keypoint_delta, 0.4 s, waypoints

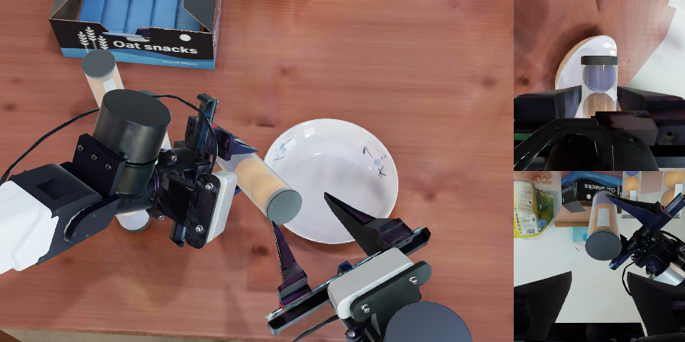R 52 548 221, -49 14 86, -87 0 -50, 59. L -10 618 313, 70 58 41, 24 -74 63, 41. Camera 741, 1 90 44, 100 -1 0

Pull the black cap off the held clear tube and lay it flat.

R499500502494498498502498501 L503495505493522476514462529
